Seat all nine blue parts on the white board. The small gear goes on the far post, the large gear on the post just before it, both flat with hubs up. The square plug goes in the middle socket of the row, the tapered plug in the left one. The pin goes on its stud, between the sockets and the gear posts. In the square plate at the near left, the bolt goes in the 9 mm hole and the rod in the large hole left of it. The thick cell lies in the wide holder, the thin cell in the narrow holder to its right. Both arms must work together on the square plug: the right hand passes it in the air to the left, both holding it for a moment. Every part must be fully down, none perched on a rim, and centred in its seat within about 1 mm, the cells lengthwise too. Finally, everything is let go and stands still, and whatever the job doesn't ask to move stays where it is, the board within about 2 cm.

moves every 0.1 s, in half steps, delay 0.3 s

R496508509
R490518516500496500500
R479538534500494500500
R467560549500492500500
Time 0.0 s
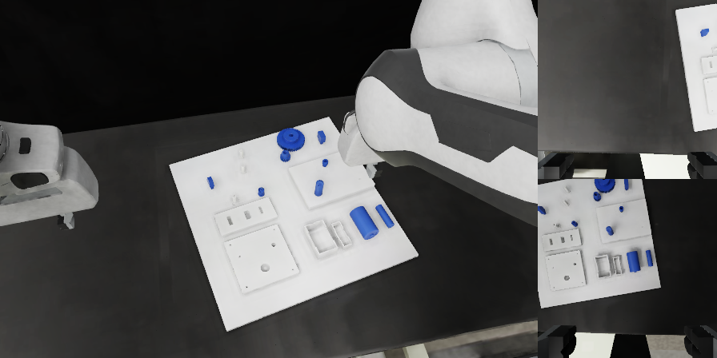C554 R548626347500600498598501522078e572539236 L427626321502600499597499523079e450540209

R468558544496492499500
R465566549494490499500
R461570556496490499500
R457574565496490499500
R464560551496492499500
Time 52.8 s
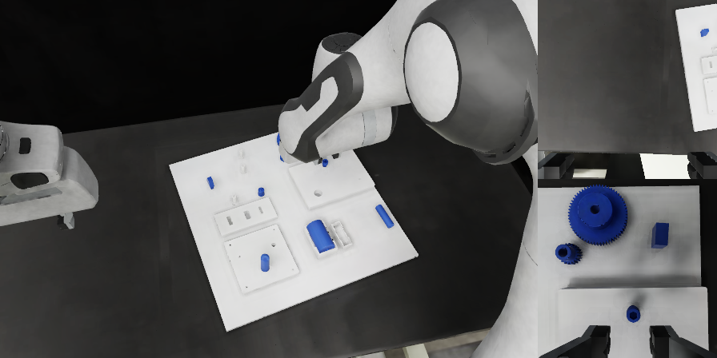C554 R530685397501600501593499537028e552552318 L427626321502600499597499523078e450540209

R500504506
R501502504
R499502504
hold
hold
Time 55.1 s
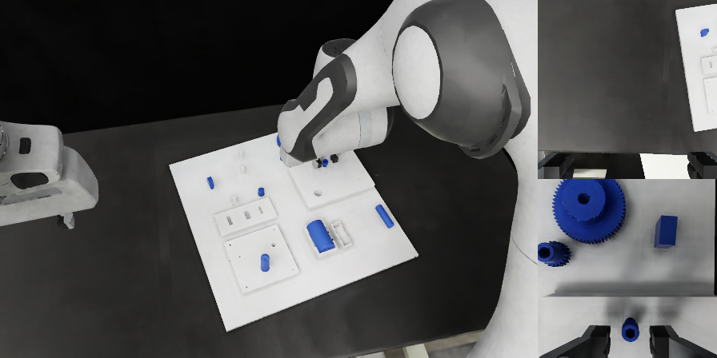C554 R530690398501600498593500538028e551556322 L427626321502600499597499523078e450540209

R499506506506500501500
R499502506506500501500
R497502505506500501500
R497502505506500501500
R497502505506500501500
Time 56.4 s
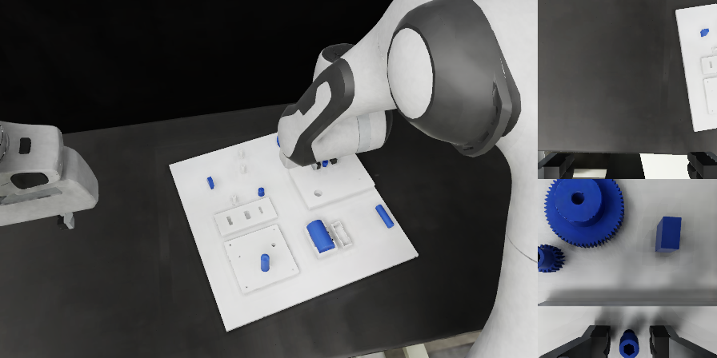C554 R530692400500600500593500538028e551557323 L427626321502600499597499523078e450540209

R501498496
R501498496
R501498496500500500472
R501498496500500500472
R501498496500500500488
R501498496500500500489
R501498496500500500489
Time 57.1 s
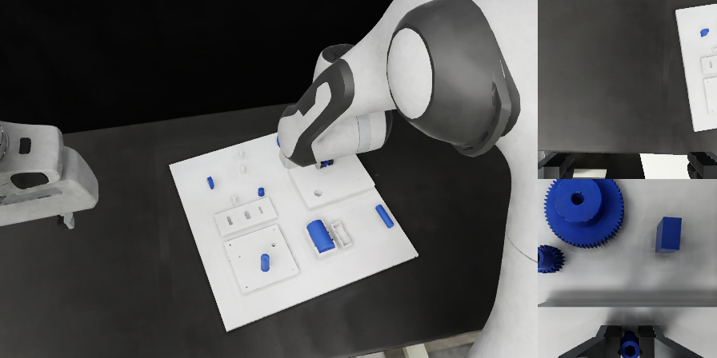C554 R530692400500600500593500538012e551557323 L427626321502600499597499523078e450540209

R501498496
R501498496
R501498496
R501498496
R501498496
R501498496
R501498496
R501498496
R501498496
R501498496
R501498496
R501498496
R501498496
R501490496
R501482496
R501474496
R500470498
R501466496
R501464496
R487464478
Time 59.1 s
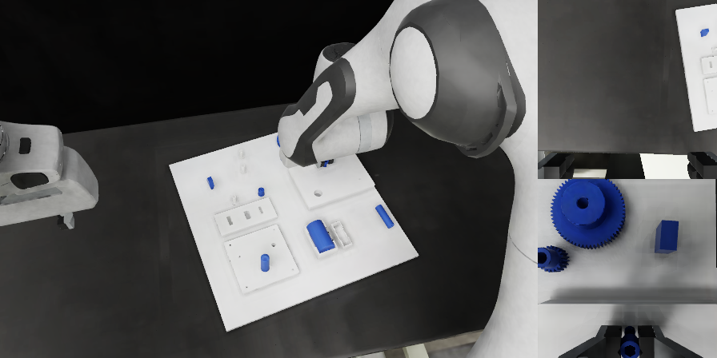C554 R530691399500600501592500538012e551556322 L427626321502600499597499523078e450540209

R473462460
R459468440
R448472427
R446476420
R458482444
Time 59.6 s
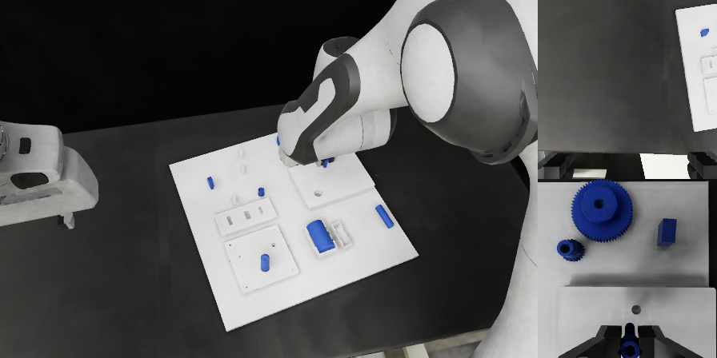C554 R529686395500600501592500539012e552552317 L427626321502600499597499523078e450540209

R460486447
R458490446504504501490
R452492438504504501490
R455494448
R452494445
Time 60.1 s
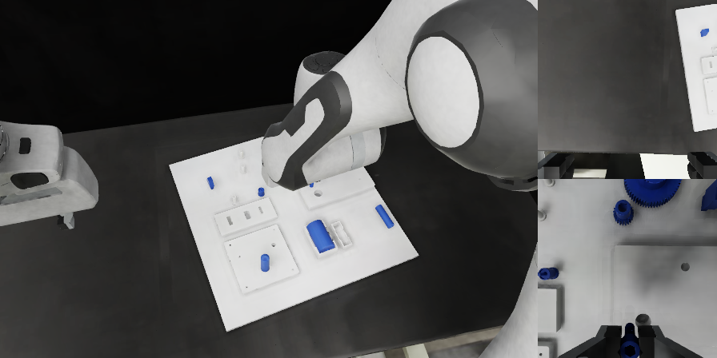C554 R521683381500600498592500539012e549547310 L427626321502600499597499523078e450540209

R451496442506502501490
R447498439506502501490
R453498449
R455500456
R461500465
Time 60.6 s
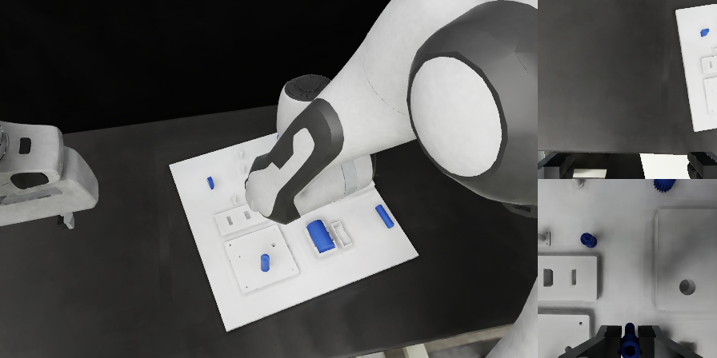C554 R514683368500600498592500539012e547544304 L427626321502600499597499523078e450540209

R466502473
R468502480
R471502484
R473500491
R474502498
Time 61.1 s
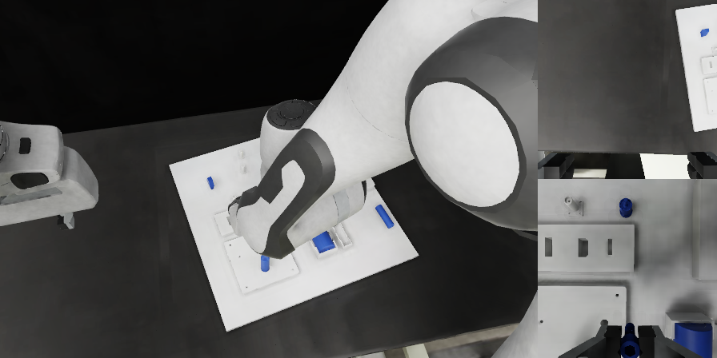C554 R508685357500600499592500539012e545543301 L427626321502600499597499523078e450540209

R475504500
R477506502
R477510502
R477512502
R478510507
